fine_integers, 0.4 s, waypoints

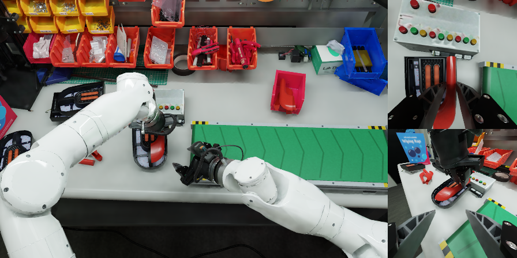R 472 40 99, 56 63 -53, 75 -67 0, 61. L 586 114 78, 30 -12 -95, 1 -99 13, 19. Camera -9 -12 965, 56 2 -83, -2 -100 -4
47237,4018,9916,-22379,-10004,-12301,6104,58564,11420,7752,29807,491,4502,1902

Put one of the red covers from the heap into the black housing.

47221,4037,9910,-22375,-9999,-12304,6032,58668,11343,7612,29762,593,4492,441
